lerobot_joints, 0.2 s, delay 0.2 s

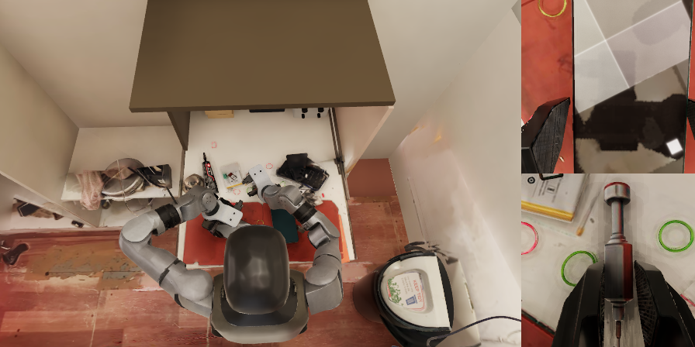R joints -56 -21 35 12 64 60 -28, 361 -5 18, 55 31 -77, 51 -86 2, 17. L joints -87 69 -89 -17 -29 16 -62, 214 87 60, -20 -34 -92, -88 47 2, 73. Camera -47 6 990, 42 -2 -90, -4 -100 1
{"right_j1.pos": -55.8, "right_j2.pos": -20.5, "right_j3.pos": 35.3, "right_j4.pos": 12.1, "right_j5.pos": 64.2, "right_j6.pos": 60.5, "right_j7.pos": -28.0, "right_grip.pos": 20, "left_j1.pos": -86.5, "left_j2.pos": 69.4, "left_j3.pos": -88.6, "left_j4.pos": -17.1, "left_j5.pos": -29.2, "left_j6.pos": 16.2, "left_j7.pos": -62.0, "left_grip.pos": 89}

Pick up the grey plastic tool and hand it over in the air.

{"right_j1.pos": -57.7, "right_j2.pos": -35.2, "right_j3.pos": 31.2, "right_j4.pos": 0.5, "right_j5.pos": 69.6, "right_j6.pos": 68.3, "right_j7.pos": -18.2, "right_grip.pos": 2, "left_j1.pos": -86.7, "left_j2.pos": 69.0, "left_j3.pos": -88.5, "left_j4.pos": -17.5, "left_j5.pos": -29.5, "left_j6.pos": 17.1, "left_j7.pos": -61.6, "left_grip.pos": 73}
